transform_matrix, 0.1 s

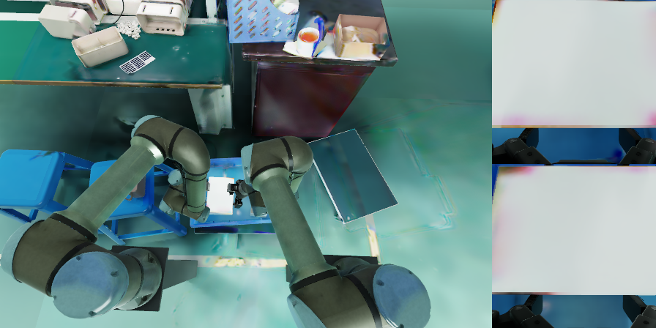R 388 61 216, -1 34 -94, 100 1 -1, 88. L 391 217 218, 0 -33 -94, -100 -1 0, 88. Camera 53 14 1522, 38 -1 -92, 4 -100 2
right matrix: -0.010 1.000 -0.015 0.388 0.940 0.015 0.341 0.061 0.341 -0.010 -0.940 0.216; gripper: 0.088
left matrix: 0.013 -1.000 0.001 0.391 -0.944 -0.013 -0.331 0.217 0.331 0.004 -0.944 0.218; gripper: 0.088

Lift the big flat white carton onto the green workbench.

right matrix: -0.019 1.000 -0.010 0.391 0.936 0.021 0.351 0.067 0.352 -0.003 -0.936 0.236
left matrix: 0.006 -1.000 0.005 0.394 -0.940 -0.008 -0.342 0.213 0.342 -0.003 -0.940 0.236
